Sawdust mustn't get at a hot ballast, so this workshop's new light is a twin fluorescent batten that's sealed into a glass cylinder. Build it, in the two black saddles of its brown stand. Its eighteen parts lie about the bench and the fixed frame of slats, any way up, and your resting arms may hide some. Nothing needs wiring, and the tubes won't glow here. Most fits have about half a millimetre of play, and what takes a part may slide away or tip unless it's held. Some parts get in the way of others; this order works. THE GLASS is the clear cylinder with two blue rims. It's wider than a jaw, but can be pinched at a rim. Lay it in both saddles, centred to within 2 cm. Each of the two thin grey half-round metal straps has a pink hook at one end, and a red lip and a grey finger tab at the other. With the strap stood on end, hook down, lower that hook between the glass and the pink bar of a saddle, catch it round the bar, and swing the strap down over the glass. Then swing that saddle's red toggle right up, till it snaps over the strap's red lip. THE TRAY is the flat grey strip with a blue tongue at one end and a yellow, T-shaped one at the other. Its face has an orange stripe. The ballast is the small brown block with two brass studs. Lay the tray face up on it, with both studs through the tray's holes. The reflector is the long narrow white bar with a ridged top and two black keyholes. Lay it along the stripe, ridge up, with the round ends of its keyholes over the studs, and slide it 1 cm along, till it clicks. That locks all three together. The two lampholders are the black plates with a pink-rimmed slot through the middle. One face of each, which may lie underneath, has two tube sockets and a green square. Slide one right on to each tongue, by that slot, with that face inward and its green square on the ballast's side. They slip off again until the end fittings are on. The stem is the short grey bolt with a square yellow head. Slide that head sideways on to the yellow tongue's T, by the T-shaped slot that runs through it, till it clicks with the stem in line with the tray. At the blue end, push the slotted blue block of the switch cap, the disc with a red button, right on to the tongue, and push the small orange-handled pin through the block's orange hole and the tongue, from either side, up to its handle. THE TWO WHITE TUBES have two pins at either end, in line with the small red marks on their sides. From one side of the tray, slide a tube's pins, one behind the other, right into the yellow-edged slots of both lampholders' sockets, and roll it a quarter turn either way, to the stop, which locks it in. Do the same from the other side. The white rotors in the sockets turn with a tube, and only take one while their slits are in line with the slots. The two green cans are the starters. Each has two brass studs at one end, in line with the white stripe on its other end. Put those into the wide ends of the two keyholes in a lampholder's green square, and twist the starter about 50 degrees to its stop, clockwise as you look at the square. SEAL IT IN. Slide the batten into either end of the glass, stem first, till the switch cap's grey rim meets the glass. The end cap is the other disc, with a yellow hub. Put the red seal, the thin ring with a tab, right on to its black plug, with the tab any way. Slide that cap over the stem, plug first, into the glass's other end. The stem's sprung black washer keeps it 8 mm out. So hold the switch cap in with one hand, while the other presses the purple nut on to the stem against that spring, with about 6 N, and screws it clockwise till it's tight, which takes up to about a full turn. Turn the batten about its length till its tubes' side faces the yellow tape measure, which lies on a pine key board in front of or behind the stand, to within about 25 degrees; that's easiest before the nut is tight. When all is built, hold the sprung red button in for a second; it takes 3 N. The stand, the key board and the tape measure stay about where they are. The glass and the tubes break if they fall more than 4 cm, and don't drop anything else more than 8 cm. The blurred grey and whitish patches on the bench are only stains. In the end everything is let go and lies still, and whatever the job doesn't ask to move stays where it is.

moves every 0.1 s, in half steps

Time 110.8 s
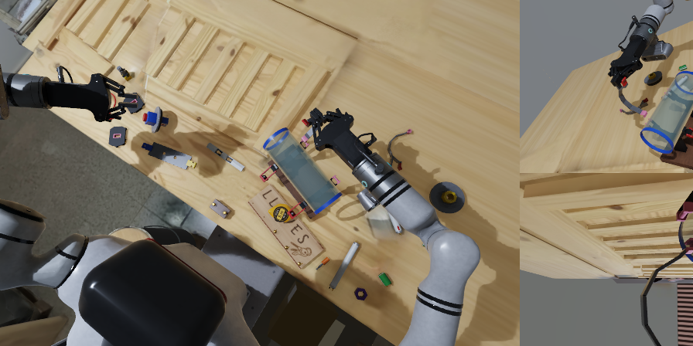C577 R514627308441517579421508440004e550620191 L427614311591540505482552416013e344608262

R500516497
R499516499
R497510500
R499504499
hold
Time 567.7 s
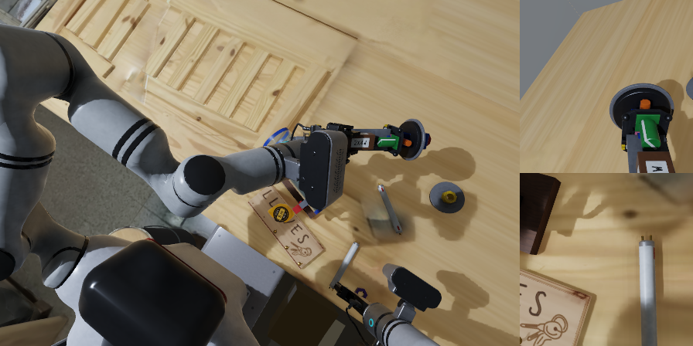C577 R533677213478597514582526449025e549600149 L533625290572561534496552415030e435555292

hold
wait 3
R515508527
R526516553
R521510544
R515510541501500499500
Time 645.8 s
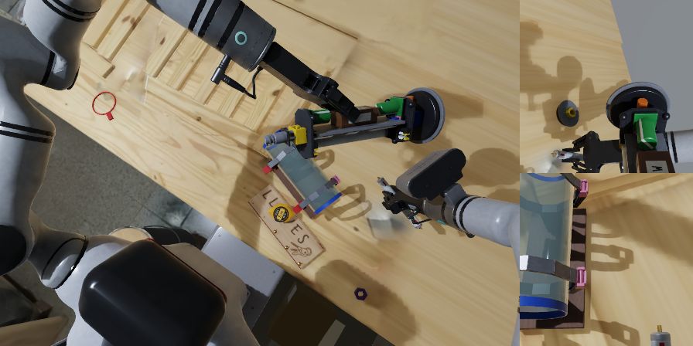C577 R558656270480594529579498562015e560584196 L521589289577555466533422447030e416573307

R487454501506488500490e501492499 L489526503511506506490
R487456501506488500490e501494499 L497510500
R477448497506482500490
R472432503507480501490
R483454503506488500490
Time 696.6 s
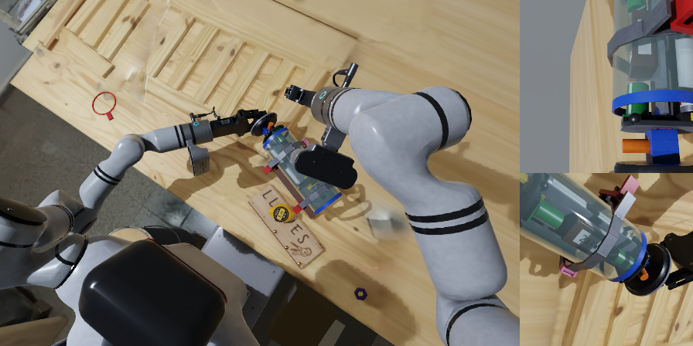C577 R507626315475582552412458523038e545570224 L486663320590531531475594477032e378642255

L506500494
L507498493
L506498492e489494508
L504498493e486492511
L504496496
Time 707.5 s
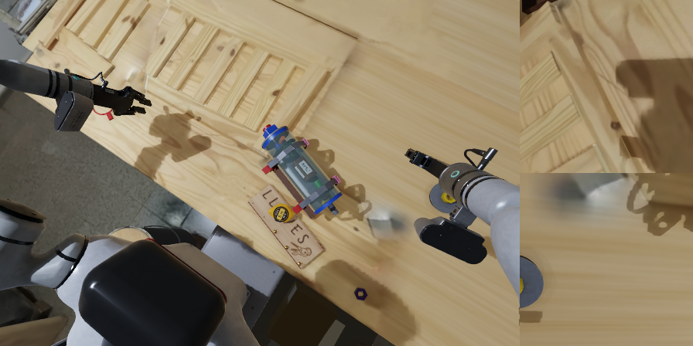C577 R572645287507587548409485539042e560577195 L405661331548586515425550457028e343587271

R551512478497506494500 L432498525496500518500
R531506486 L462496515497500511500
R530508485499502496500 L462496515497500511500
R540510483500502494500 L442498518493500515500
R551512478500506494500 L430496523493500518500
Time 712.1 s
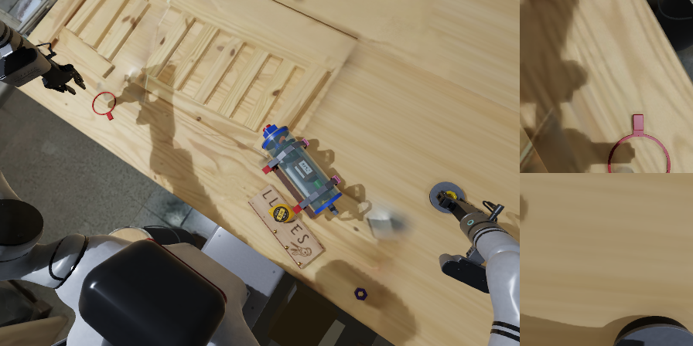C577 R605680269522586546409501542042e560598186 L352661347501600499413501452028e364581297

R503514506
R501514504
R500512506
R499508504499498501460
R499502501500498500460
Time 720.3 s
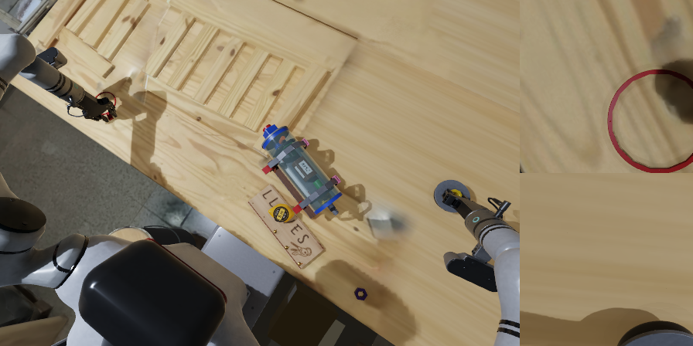C577 R605677270521586547409500541029e560596188 L358690337502600499587499550028e355597287

L499504499
L499504499
L499504499
L499506499
L500500500
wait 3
L499502499500500500490
L496504499500498500490
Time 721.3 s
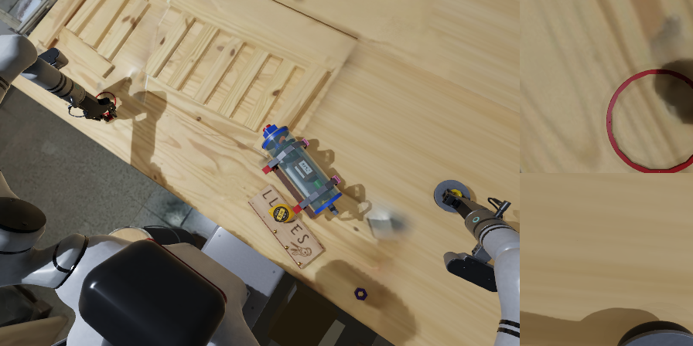C577 R605677270521586547409500541029e560596188 L358690338502600499587499550024e355597287

L496502499500498500477
L497500500500500500482
L499500499500500500488
L499500499500500500488
L500500500500500500488
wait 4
R473488507503502511490 L501484499
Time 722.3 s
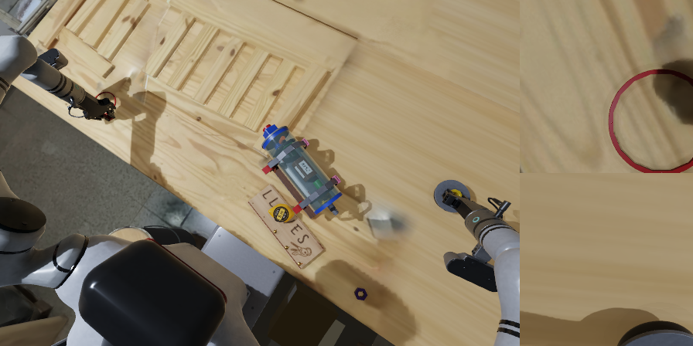C577 R604677270520586547409499542029e560596187 L358690337502600499586499550013e354597287

R446476514505504523490 L504468499501498499490
R438470516507506524490 L503460500
R439470515505506523490 L518456493499494490490
R438472514505504523490 L540450486497490483490
R440472514504506524490 L545450483497488483490
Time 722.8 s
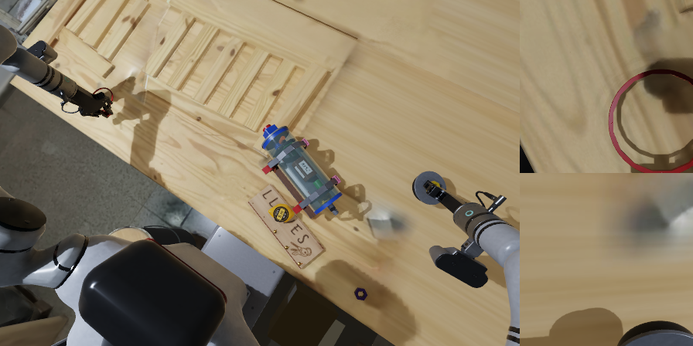C577 R588669275504586551414477546029e561593186 L364679336510599499583492556013e352592285

R440474514503506523490 L544452482497488483490
R440472516503504523490 L547454482496488482490
R440472516503504523490 L548454481496486482490
R465482510503504514490 L533468488497492489490
R462482510503502514490e499508501 L530468488497492489490
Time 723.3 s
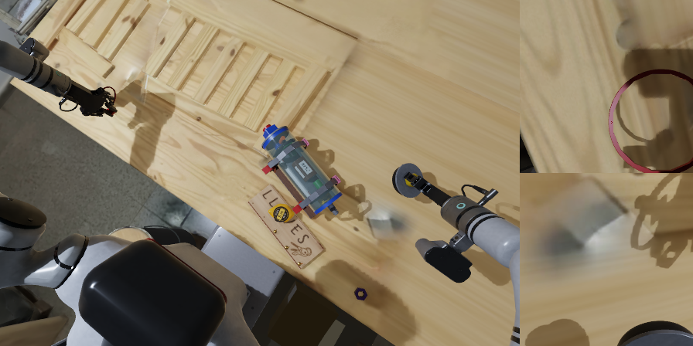C577 R574663278490584553422460549029e561592186 L376669332525597498574483565013e349589282

R449478511501504521490e499510504 L545458483494488483490
R436478515501504524490 L551452481495488480490
R457486511500502514490 L531470486497494489490
R457482511500502514490 L530470488494494489490
R446478514500504523490 L545458483493488484490e496506493
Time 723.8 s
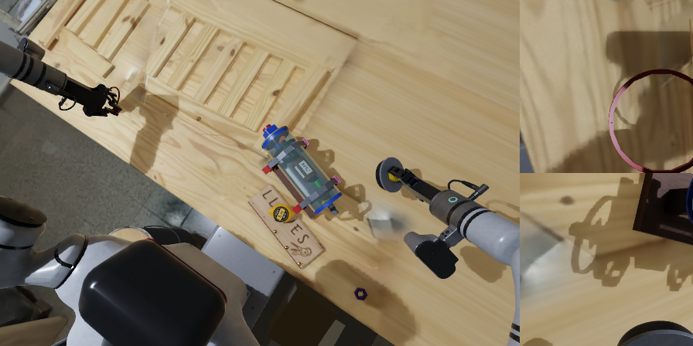C577 R562657281478581554433447552029e561593188 L387659328538592496565476572013e347587280

R436472518501504524490 L554450483495488480490e493506487
R460484511500502514490 L533472485496494487490
R457484511498500516490 L531472486494492489490
R446478514497504523490 L545458483492490483490
R435472516500502525490 L551452481492490480490
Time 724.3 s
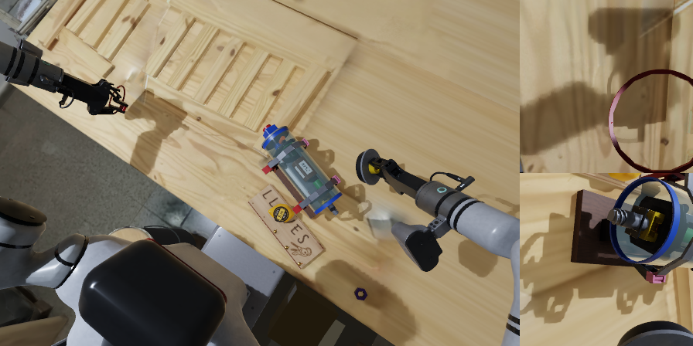C577 R549651284465577554446437555029e561593190 L398648324552585495553472580013e346587278

R459482510500500514490 L531470486496494487490
R457484511498502516490 L531470486496494487490
R445478515497504523490e496516516 L544458485492490483490
R435472516498502524490e494520520 L554452483490490482490
R458484508498500516490 L534470489494494489490
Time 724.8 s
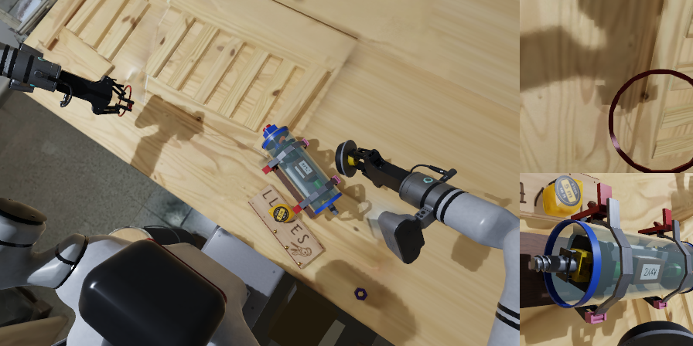C577 R536645287454571554459429557029e560595193 L409639321563577495543471586013e345587276

R458486508497500514490 L533470488496496487490e500514497
R446478514496502521490 L545458483492492483490e499518496
R433472518496500524490 L554452478489492480490
R457482511497500517490 L534470486493494487490
R459482510496500516490 L534470489493494487490
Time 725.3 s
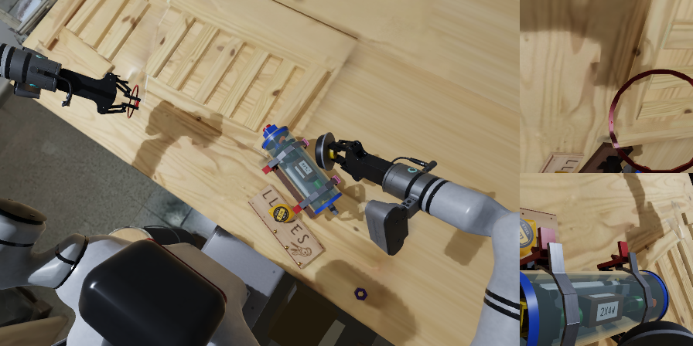C577 R525641290445565552470426560029e559596197 L418630317572569494534472590013e345590275

R448478512494502520490 L545458486489492483490
R435472516496500524490 L552450482489492480490
R457484511497500517490 L533468488494496489490
R457482511496500516490 L533470488494496489490
R448476515494500520490 L545458483489494483490e503522500
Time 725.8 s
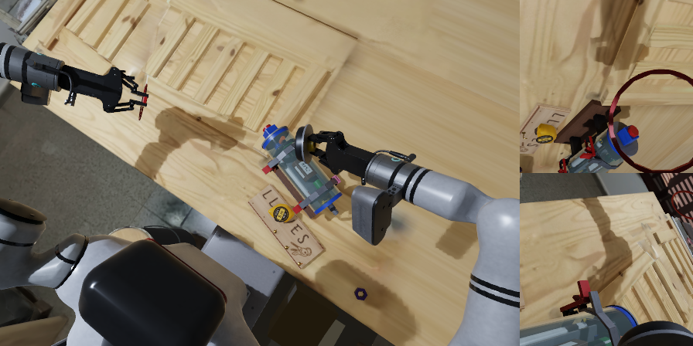C577 R514635293435557550484425565029e558598201 L428621314581559494524476594013e344591274

R436472515494498523490 L554450481487494479490e504526501
R459484510496500516490 L535468488494496486490
R459484510496498516490e486518523 L534468489493496487490
R446478514491498520490e483520531 L544458485487494484490
R433474515490498524490 L554450481487496482490
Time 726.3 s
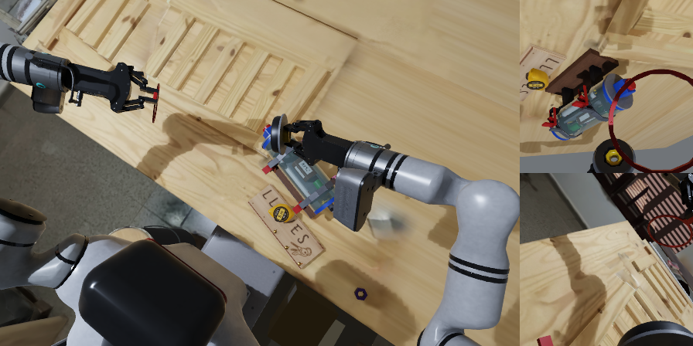C577 R499628297425547546498428569029e554601208 L441609310589544493515485598013e345595274

R456482510496498516490 L535466488493498487490
R459482510496498516490 L534466486492498486490e507520504
R448476515491498520490 L545456483487496482490e508524506
R435470516490498524490 L552450482489496480490
R456482510493498515490 L533468488493498487490
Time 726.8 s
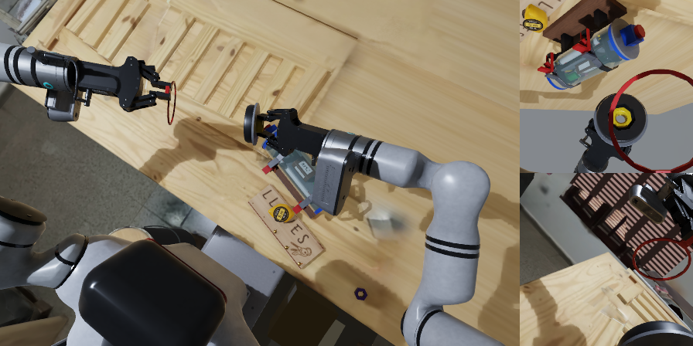C577 R487622300417537543508433574030e550603214 L452599307595531493510492599013e347599275

R456484510494496514490 L527482490494500491490
R443476514489496520490 L533484490493498493490
R438474514490496521490 L534482489496498493490
R460484508494498514490 L523490495e508512509
R467488507494498511490 L514498497e510512510
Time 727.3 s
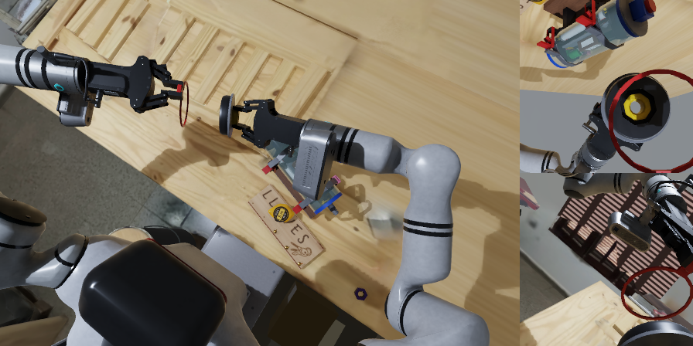C577 R476618302412528539515440579030e546605219 L458596305596526493508496600014e348601277

R469488508494498511490 L513500499
R467488507494496511490 L511500497
R474490505494498508490 L510502499
R477490503496498507490 L509502497
R480494503497498506490e486510511 L507500499
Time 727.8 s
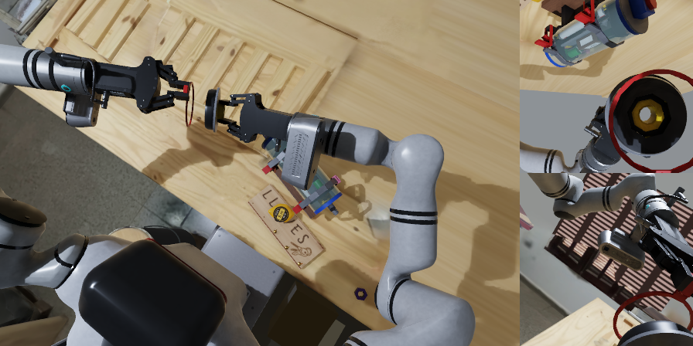C577 R469614304409523536519445582030e543605223 L461596305596526493508495600014e349602278

R484496504497498506490e486510511 L506500497
R484496501 L504502499
R486494503499498504490 L504502499
R486494503497498506490 L506500500
R490496501 L504500499
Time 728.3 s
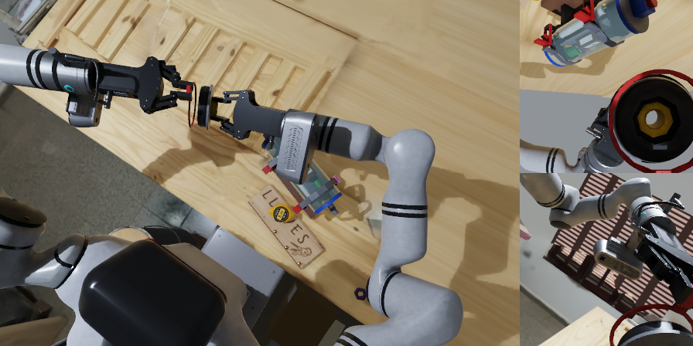C577 R467613305408520534520448583030e541606225 L462597305596526493508496600014e350602279

R494498500
hold
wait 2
L506500500496502499490
L511502500494506497490
L510500502496506496490
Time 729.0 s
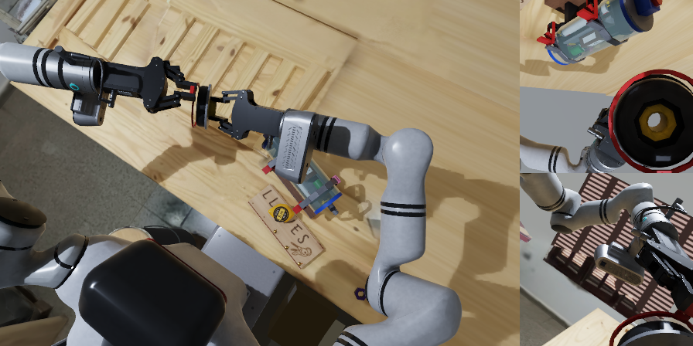C577 R466613305408520534520448583030e540606225 L463597305596524490511497599014e351602280

L504498499
hold
hold
hold
L501498499499500501490
L503498500
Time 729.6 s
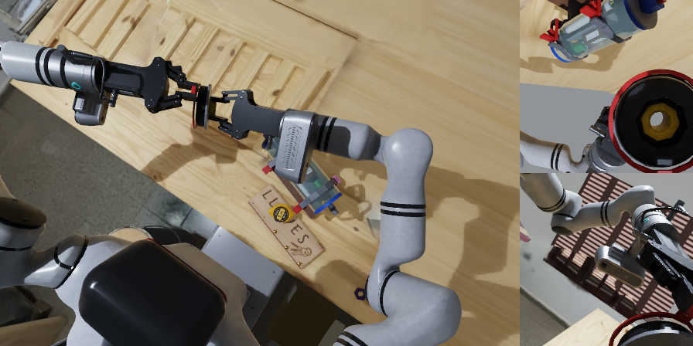C577 R466613305408520534520448583030e540607225 L464597304597524489511499599014e352603281

L504498501
L506500500
L506502500
L506502500
L504502499
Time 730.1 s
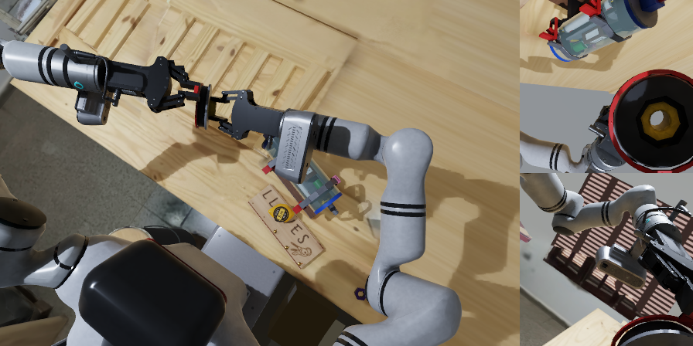C577 R466613305408520534520448583030e540607225 L465597304596524489511499599014e352602282

L504502499
hold
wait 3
L503500500
L507502499
L508502500
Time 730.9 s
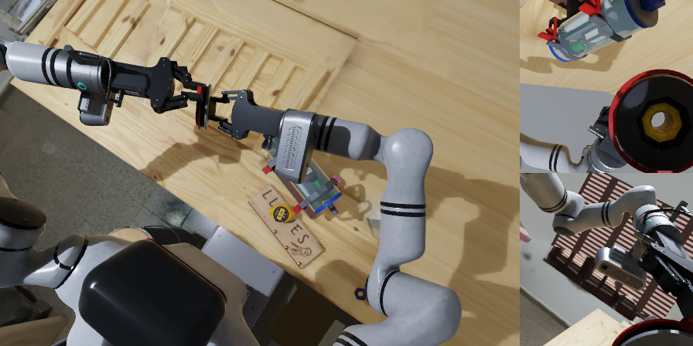C577 R466613305408520534520448583030e540607225 L466597304596524489511499599014e352603282

L508502500
L507502499
L507502499
L506500500
L506500500
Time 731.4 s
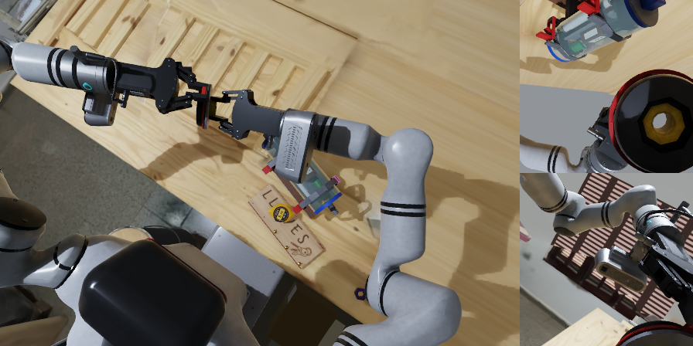C577 R466613305408520534520448583030e540607225 L468598304596524489511499599014e353603283

L507500499
L506500497
L503500497
R497500497 L500500500
R497498497
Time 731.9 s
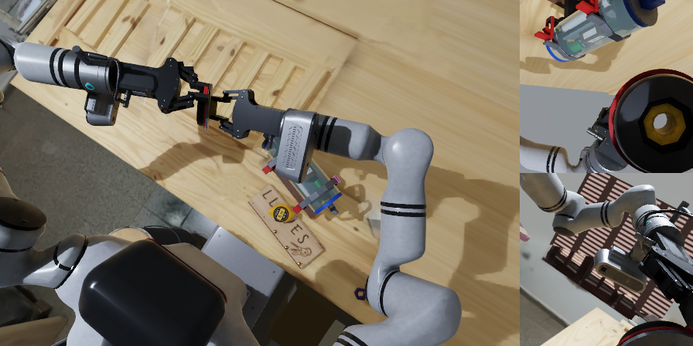C577 R466613305408520535520448583029e540607225 L469598305596524490511498599013e353603283

R497498497
R497498497
R497498497
R497498497 L499500499
L497498500
L497498500500500500514
L497500500500500500510
L499500501500498500507
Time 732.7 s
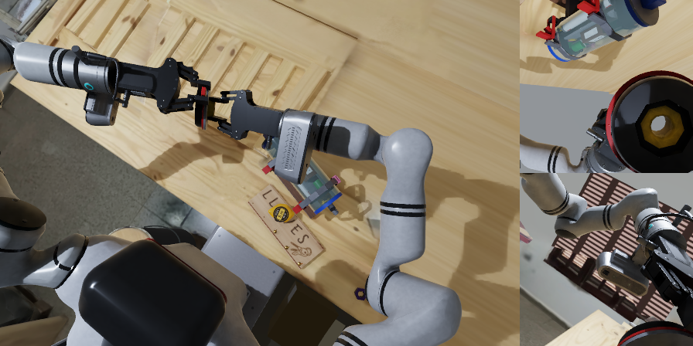C577 R466612305408519534519448583029e540606225 L468598304596524489512498599022e353603283

R503504503
R503504503
hold
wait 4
L484496501
L472492503
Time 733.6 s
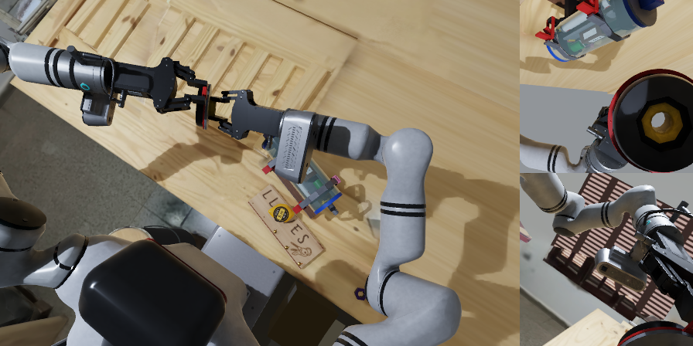C577 R466613305408519534520448583029e540607225 L467598304597524490511498599023e353603282

L465492504
L465492504
R510494473494506500490 L480496503
R522488445489510500490 L494500500
R533486439489514497490
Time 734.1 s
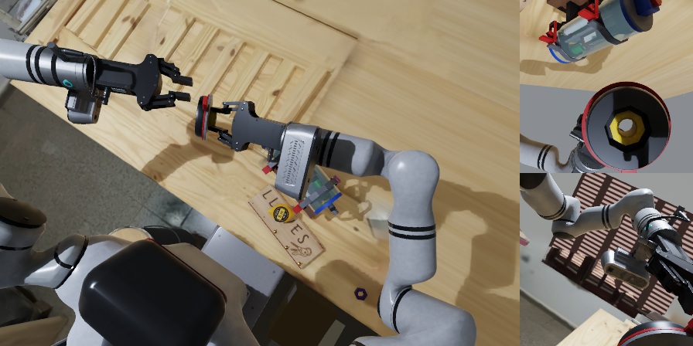C577 R467611297409521536523453585029e546608217 L461596305597524490510498599023e351602280

R540496444489514497490
R544504442490514496490
R544506445489514497490
R546508447490512498490
R550514448490514498490
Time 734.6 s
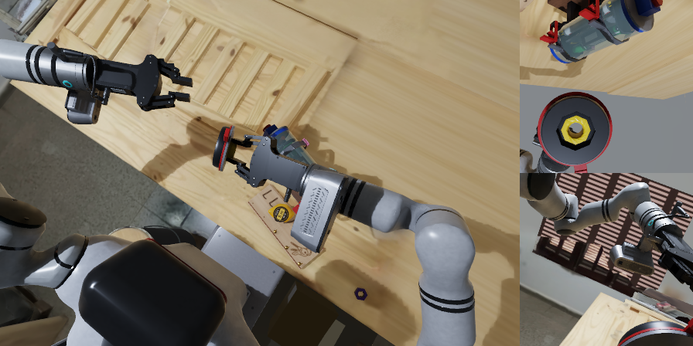C577 R476612284414526543531461587029e555608199 L461596305596524490511498599023e350602280

R550518448487514498490e511508425
R550522451489512500490e505510431
R548528452490512498490
R548528452490512498490
R550528454489512500490
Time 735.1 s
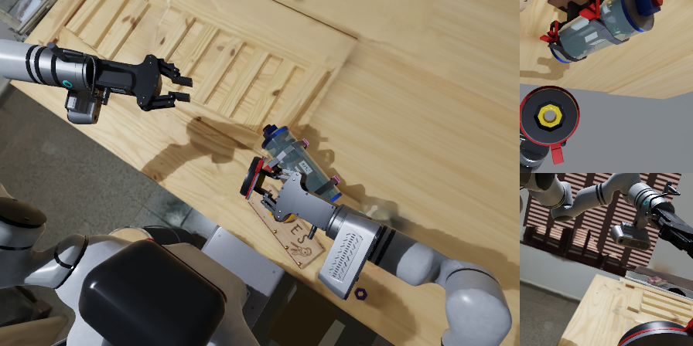C577 R490618270419532550541470586030e556609179 L461596305597524490511498599023e350602280

R551530455489512500490
R550530457490512498490
R548532458490512501490
R548534458490512501490e481510449
R550534459490512501490
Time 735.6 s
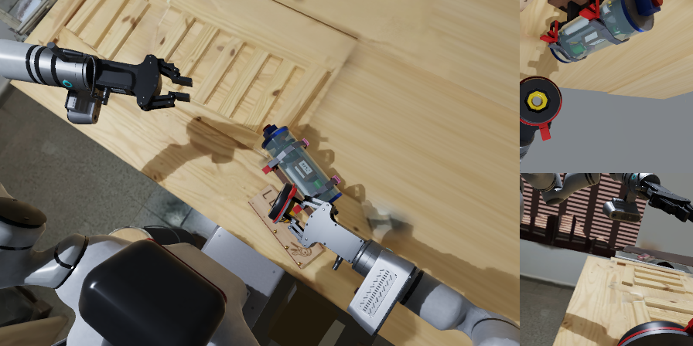C577 R502626259425536555550477584030e553609164 L461596305597524490511498599023e351603280

R548534461490512501490 L504516499510504499523
R551534461490512501490 L510532496520506497523
R551534461490512501490 L513538496521506499514
R550538465490514501490 L513536493523508497500
R551540467490514501490 L513536493521508496500e523546497
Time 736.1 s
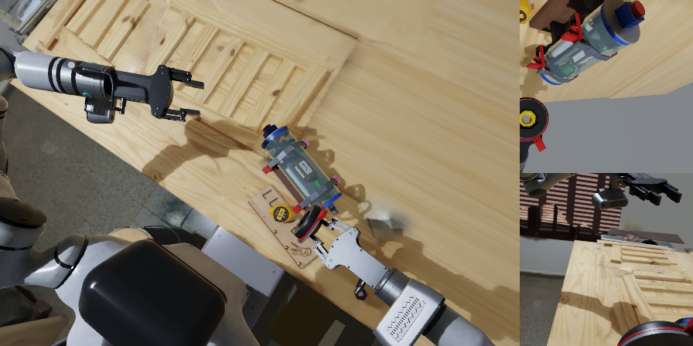C577 R514635250430540559558484580030e549609155 L463603305596524489515482597044e353608279

R551540467490514501490 L513536493520506497500e524548493
R550542471490514501490 L513536493523506497500
R548546475490514501490 L513536493523508497500
R548546478490514501490 L514538492520508497500
R545550486490516504490 L514536494521506496500
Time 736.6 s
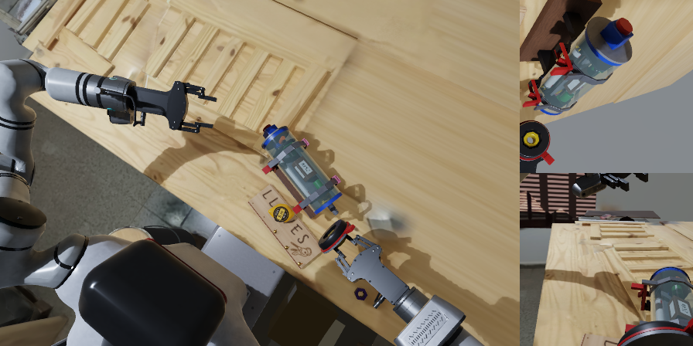C577 R527646243437544564568491573030e546609150 L466614303596524487521463590044e358618277

R544554493490518504490e489524503 L513538496521506496500
R541556499490516501490e490526507 L511538494520506497500
R531554514491516503490 L514544494524506496500
R525556529490518504490 L517552494531508495500
R513532521494510503490 L510534496517506497500
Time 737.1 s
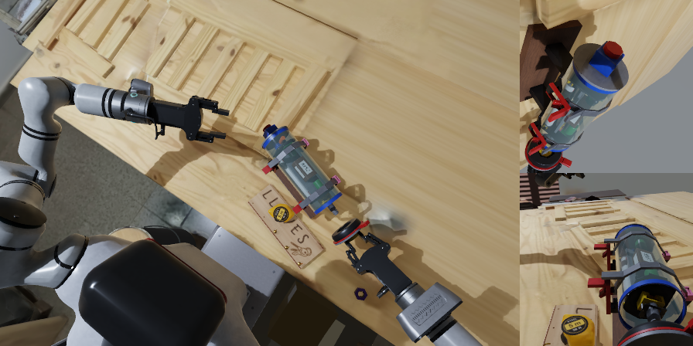C577 R537662245447549569579500561030e544615152 L470625301596524486525440576044e364628273

R494508523 L510534496517506497500
R480500531 L516548496528508495500e531536480
R484500521 L520556492530508496500e538540476
R496500507 L520554492530508496500
L518556490531510495500
